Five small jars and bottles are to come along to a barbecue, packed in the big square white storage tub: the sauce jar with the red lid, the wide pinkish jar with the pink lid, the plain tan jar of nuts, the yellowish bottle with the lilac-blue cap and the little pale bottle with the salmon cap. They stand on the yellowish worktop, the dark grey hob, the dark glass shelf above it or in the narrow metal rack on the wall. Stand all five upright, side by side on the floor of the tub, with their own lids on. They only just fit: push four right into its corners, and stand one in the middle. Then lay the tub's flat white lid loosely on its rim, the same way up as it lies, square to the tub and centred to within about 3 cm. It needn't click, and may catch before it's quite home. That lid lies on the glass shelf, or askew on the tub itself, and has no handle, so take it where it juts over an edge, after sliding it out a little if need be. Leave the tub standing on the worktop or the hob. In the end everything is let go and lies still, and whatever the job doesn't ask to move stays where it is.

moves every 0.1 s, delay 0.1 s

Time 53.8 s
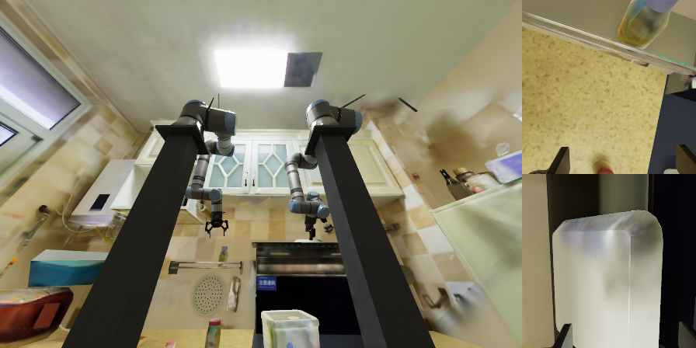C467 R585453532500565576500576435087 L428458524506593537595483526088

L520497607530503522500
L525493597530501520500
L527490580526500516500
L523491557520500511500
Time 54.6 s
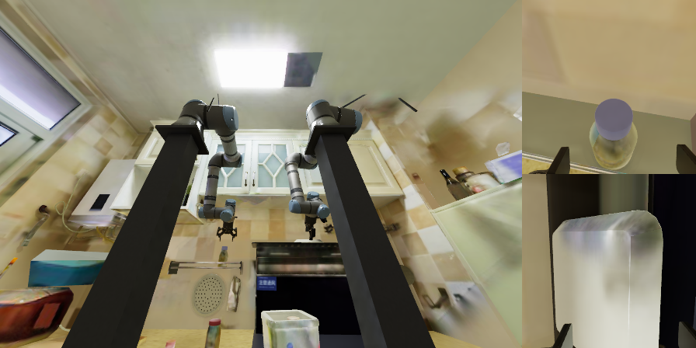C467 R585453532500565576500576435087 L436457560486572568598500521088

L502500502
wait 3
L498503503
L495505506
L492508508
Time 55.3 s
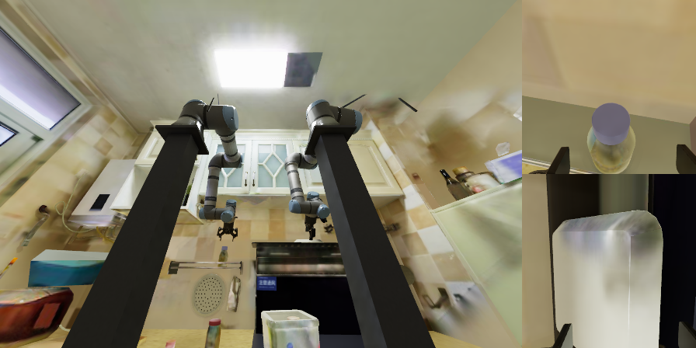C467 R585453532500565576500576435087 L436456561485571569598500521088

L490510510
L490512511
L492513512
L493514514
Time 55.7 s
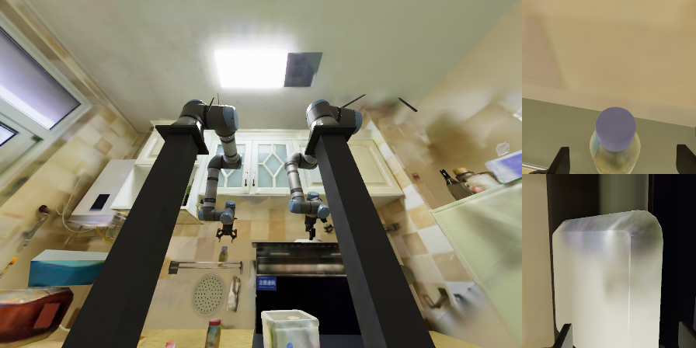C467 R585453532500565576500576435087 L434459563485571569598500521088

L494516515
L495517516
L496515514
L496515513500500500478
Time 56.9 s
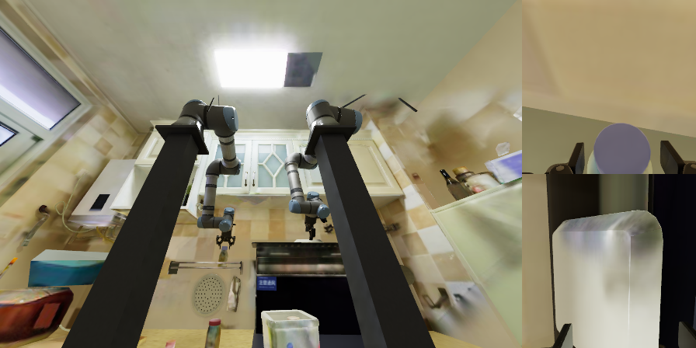C467 R585453532500565576500576435087 L432467572485570569598500521066

hold
L499501500499500500460
L499501499499500500460
L500501499499500500460
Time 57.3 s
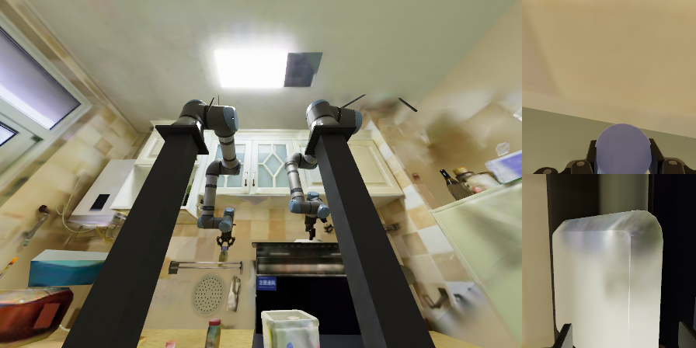C467 R585453532500565576500576435087 L432468572485570569598500521044

L500501499499500500460
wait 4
L500485499
L500470499
L500465498
L500462499
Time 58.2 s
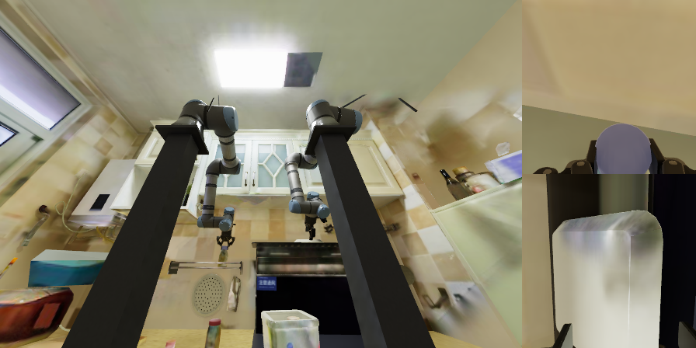C467 R585453532500565576500576435087 L432466572485571569598500521044

L500467495
L500473492
L500469477
L499464463
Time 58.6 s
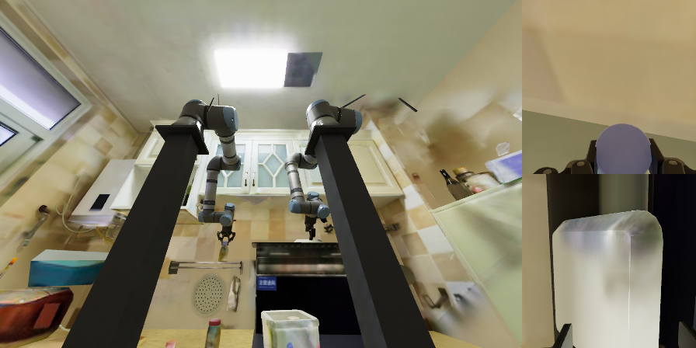C467 R585453532500565576500576435087 L432459570485571568598500521043

L499458450
L499454442
L500463454
L500473468
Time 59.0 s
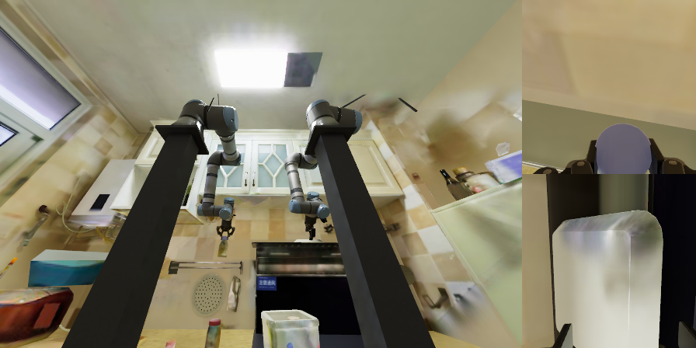C467 R585453532500565576500576435087 L432451560485571568598500521043

L500483482
L500489492
L500493497
L500495500
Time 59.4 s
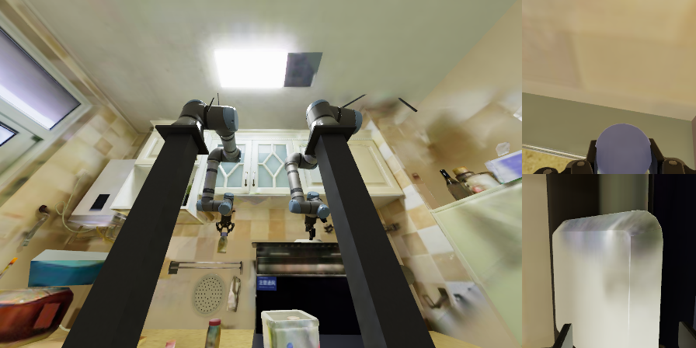C467 R585453532500565576500576435087 L432446553485571568598500521043

L500497501
L500498502
L500498502
L500498503
L500498503
L500498503
L500498503
L500499503
L500499503
L500499502
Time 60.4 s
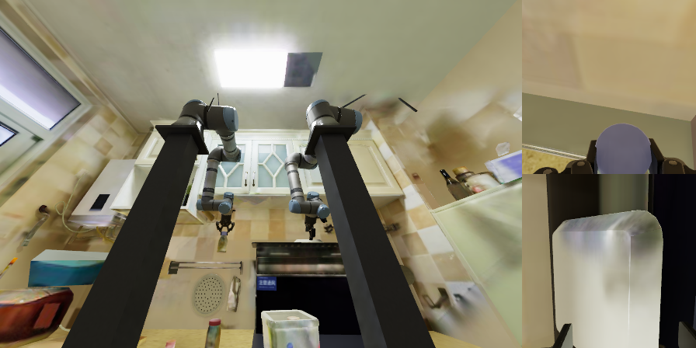C467 R585453532500565576500576435087 L432445553485571569598500521043

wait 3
L502502500500502500490
L509508498497506501490
L519517495494511503490
L532528490490519505490
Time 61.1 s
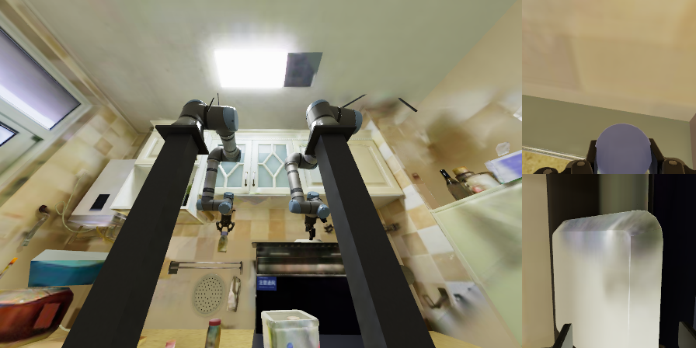C467 R585453532500565576500576435087 L432445553486571569598501519043

L546539483486526507490
L558549476483534508490
L568556468482540508490
L575560461481546508490
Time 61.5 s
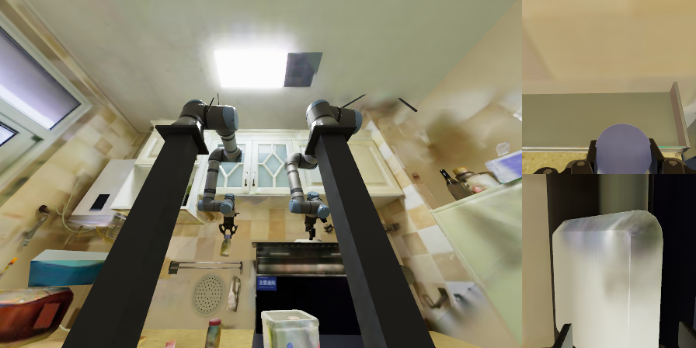C467 R585453532500565576500576435087 L442453550495578563600507499043

L581562453481550507490
L583562447482552505490
L584559441483553503490
L582555437485553501490
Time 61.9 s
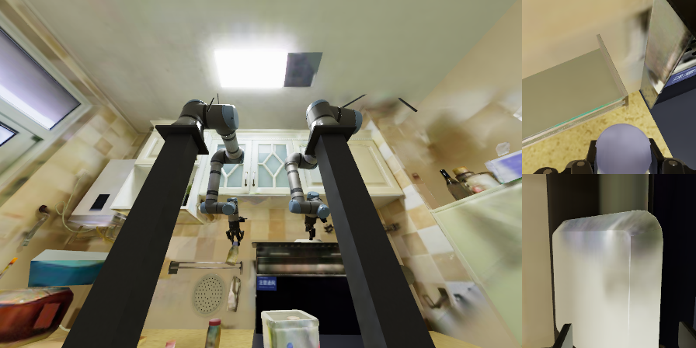C467 R585453532500565576500576435087 L461467540513587548591510459043

L577549436486551499490
L571543437488548497490
L563537440490543496490
L554530446492537495490
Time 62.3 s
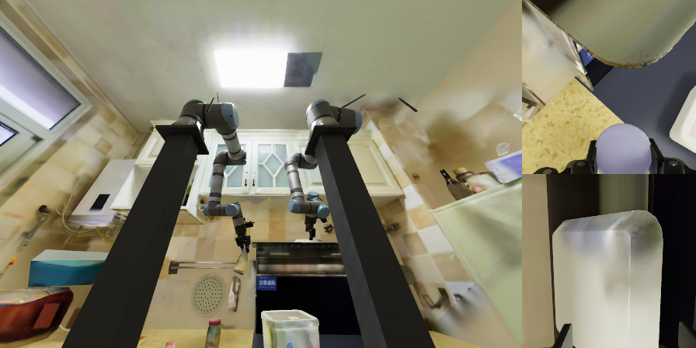C467 R585453532500565576500576435087 L479479526529591528565503424043

L544524454494530495490
L532517465496522496490
L521512477498514497490
L512508486499508498490
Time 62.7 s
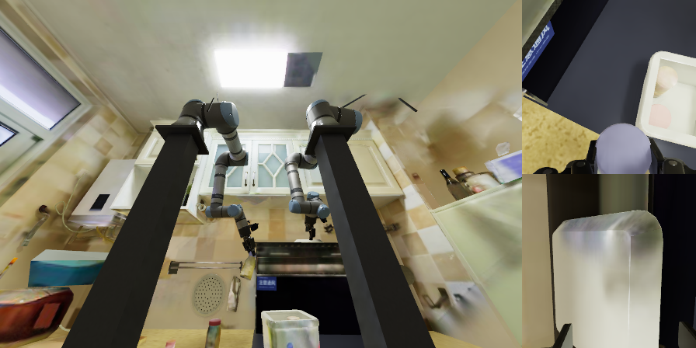C467 R585453532500565576500576435087 L490484515539591515543496410043

L506505492499504499490
L503504495
L502503496
L501503497
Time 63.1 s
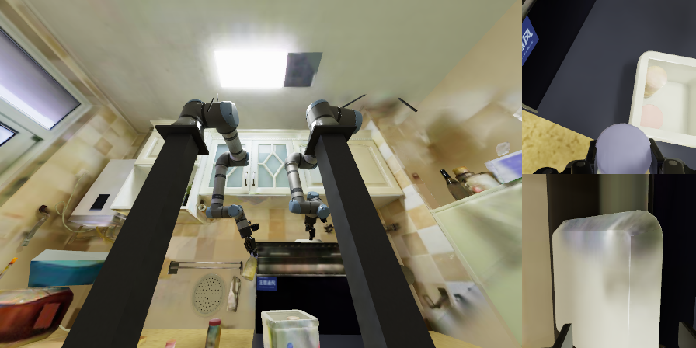C467 R585453532500565576500576435087 L492485513540591512538496408043

L501503497
L501503497
L500502498
hold
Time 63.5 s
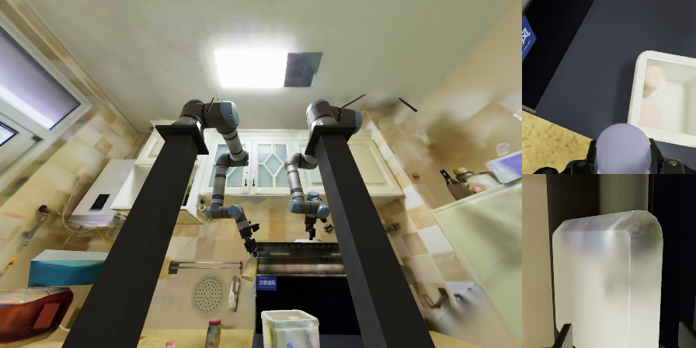C467 R585453532500565576500576435087 L493486513540591512538495408043

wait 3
L502501499500502500490
L509506496500506499490
L519513491499513498490
L531521485498521496490
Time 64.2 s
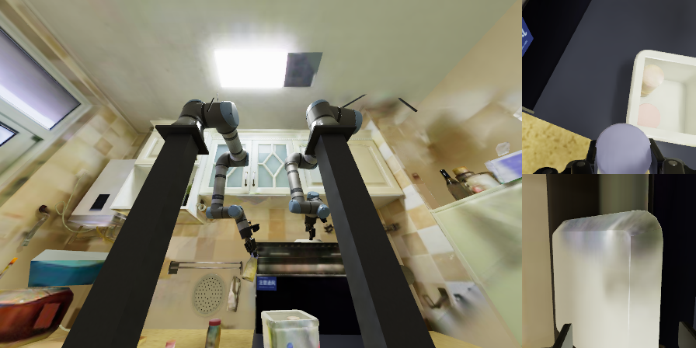C467 R585453532500565576500576435087 L493486512541591511536495407043

L542528478498529494490
L551533471498535491490
L558536465498540488490
L562537459498542486490
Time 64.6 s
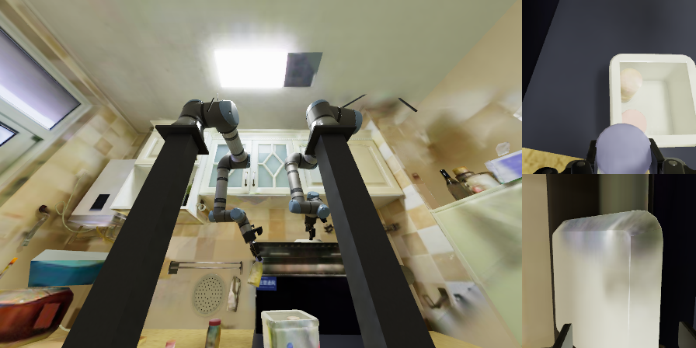C467 R585453532500565576500576435087 L503493507546589499515492401043

L564536456499543483490
L563533454499542482490
L560529454500540481490
L555525456500536481490
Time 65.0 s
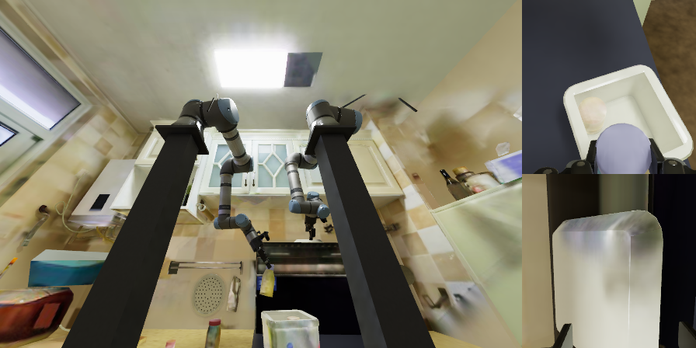C467 R585453532500565576500576435087 L518501497553582480478491403043

L548520460501531482490
L539516466501525484490
L529511475501518488490
L519507484500511492490
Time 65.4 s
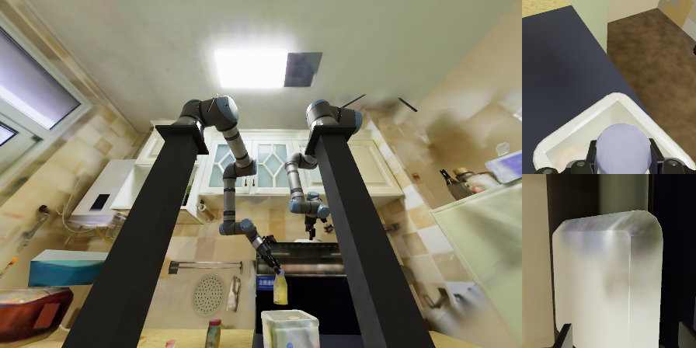C467 R585453532500565576500576435087 L530507487558574465452497413043

L511504491500507495490
L506502495500503497490
L503501498
hold
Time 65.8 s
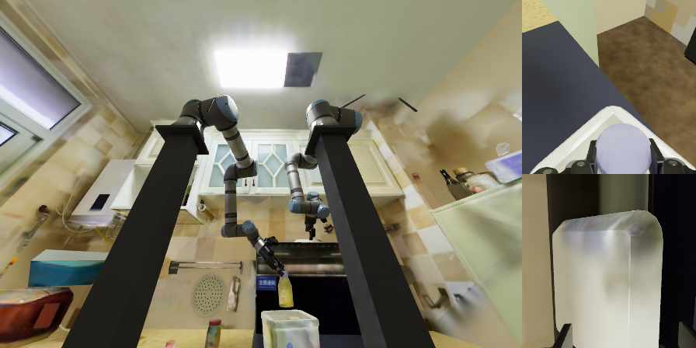C467 R585453532500565576500576435087 L533508484559571461445500416043

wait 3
L502505499
L504510497
L506516496
L507519496
